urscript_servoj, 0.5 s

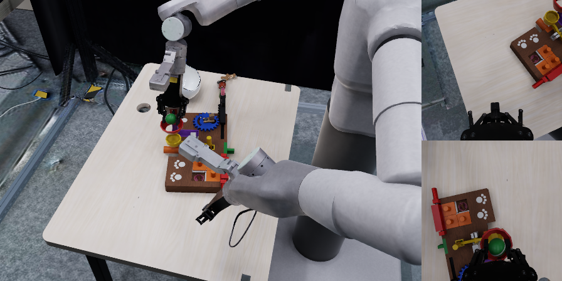R joints 67 12 -87 -55 23 30 53, 488 21 150, 0 41 -91, 100 0 0, 32. L joints -45 91 89 -126 -84 21 21, 311 299 151, 47 -18 -86, -34 -94 0, 0. Camera 167 853 984, 17 -67 -72, -97 -24 0
servoj([1.1691, 0.2079, -1.5126, -0.9657, 0.4028, 0.5304, 0.9337]) # right
rq_move(139) # right
servoj([-0.7862, 1.5913, 1.5591, -2.1967, -1.4673, 0.3675, 0.3666]) # left
rq_move(255) # left

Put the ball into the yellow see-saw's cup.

servoj([1.1657, 0.2059, -1.5142, -0.9622, 0.4016, 0.5260, 0.9322]) # right
rq_move(90) # right
